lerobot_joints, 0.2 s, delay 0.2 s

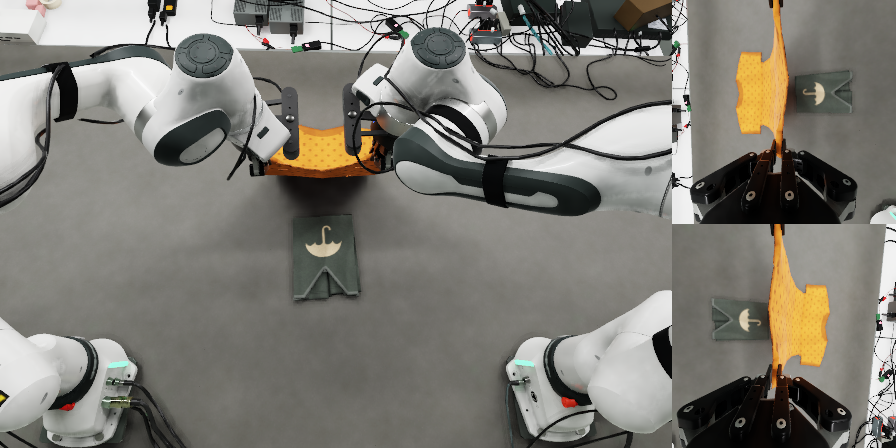R joints 42 0 3 -121 -4 131 -44, 415 -103 296, 17 11 -98, 98 5 17, 11. L joints -34 -5 -12 -126 5 131 37, 402 129 295, 18 -7 -98, -98 -6 -17, 12. Camera -49 4 1023, 39 -3 -92, -1 -100 3
{"right_j1.pos": 42.5, "right_j2.pos": 0.3, "right_j3.pos": 2.6, "right_j4.pos": -120.6, "right_j5.pos": -4.1, "right_j6.pos": 131.2, "right_j7.pos": -44.5, "right_grip.pos": 13, "left_j1.pos": -34.1, "left_j2.pos": -4.9, "left_j3.pos": -11.6, "left_j4.pos": -125.8, "left_j5.pos": 5.3, "left_j6.pos": 131.3, "left_j7.pos": 37.5, "left_grip.pos": 13}

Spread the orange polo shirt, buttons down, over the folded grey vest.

{"right_j1.pos": 42.4, "right_j2.pos": 0.6, "right_j3.pos": 2.7, "right_j4.pos": -120.2, "right_j5.pos": -4.7, "right_j6.pos": 131.1, "right_j7.pos": -44.4, "right_grip.pos": 0, "left_j1.pos": -34.2, "left_j2.pos": -4.1, "left_j3.pos": -11.5, "left_j4.pos": -125.1, "left_j5.pos": 5.5, "left_j6.pos": 131.3, "left_j7.pos": 37.5, "left_grip.pos": 0}
